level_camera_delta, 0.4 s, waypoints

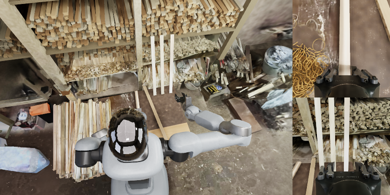R 278 1267 723, -15 53 83, 98 0 18, 55. L -57 1572 599, -5 95 30, 99 1 13, 30. Camera 1597, 0 88 48, 100 0 0

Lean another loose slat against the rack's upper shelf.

R500500500500500500501 L470359532536499504484
